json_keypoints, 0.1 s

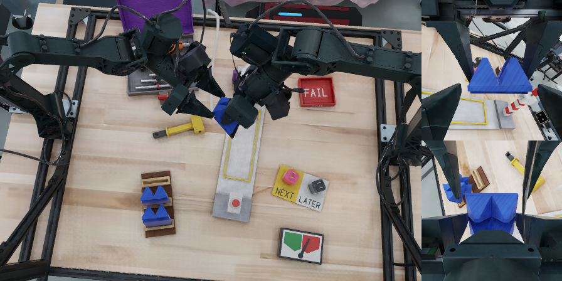R 16 4 208, -36 53 -77, 79 -26 -55, 64. L 31 39 213, -47 -84 -28, -79 26 56, 79. Camera -258 27 964, 26 2 -97, 8 -100 0
{"right": {"points": [59.7, -59.5, 299.7, -17.1, 14.7, 231.0, 49.0, -6.6, 184.7]}, "left": {"points": [87.5, 139.1, 246.9, -8.1, 51.5, 240.6, 70.3, 26.0, 185.4]}}

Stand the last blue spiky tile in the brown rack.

{"right": {"points": [59.7, -59.3, 299.4, -13.0, 13.4, 227.7, 44.7, -5.2, 187.3]}, "left": {"points": [85.5, 135.1, 245.0, -10.2, 47.5, 239.0, 68.2, 21.9, 183.7]}}
